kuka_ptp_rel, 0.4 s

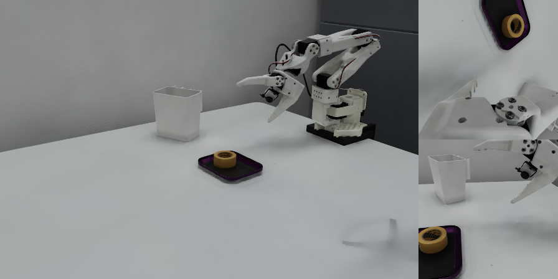R joints 11 -57 66 48 -11, 170 -38 74, 52 -10 -85, 76 -40 52, 90. Camera 738 603 340, -52 -77 -35, -83 56 0

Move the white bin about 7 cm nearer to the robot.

PTP_REL {A1 8.45, A2 28.54, A3 -31.38, A4 5.99, A5 -8.41}
GRIP(51.3)
